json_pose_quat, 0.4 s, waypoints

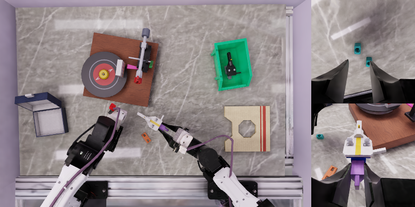R 270 -16 97, 51 85 -12, 86 -51 -2, 20. L 228 187 56, 19 -9 -98, -42 -91 0, 37. Camera 359 1 856, 0 1 -100, 0 -100 -1
{"right": {"position": [0.270, -0.016, 0.097], "rotation": [0.332, -0.655, -0.364, -0.573], "gripper": 0.020}, "left": {"position": [0.228, 0.187, 0.056], "rotation": [0.025, 0.970, -0.216, 0.105], "gripper": 0.037}}

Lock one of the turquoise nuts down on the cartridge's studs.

{"right": {"gripper": 0.000}, "left": {"position": [0.234, 0.188, 0.047], "rotation": [0.025, 0.969, -0.222, 0.108]}}
